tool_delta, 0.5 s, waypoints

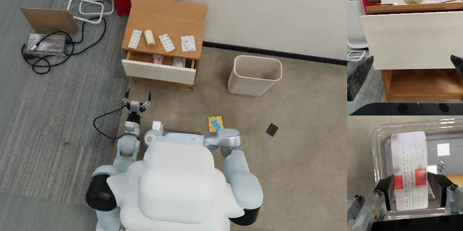R -77 1465 330, 3 97 24, 99 1 -13, 46. L -157 1164 510, 12 8 99, 99 3 -12, 101. Camera 1549, 1 95 31, 100 -1 0

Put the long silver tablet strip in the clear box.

R486504551499500500487
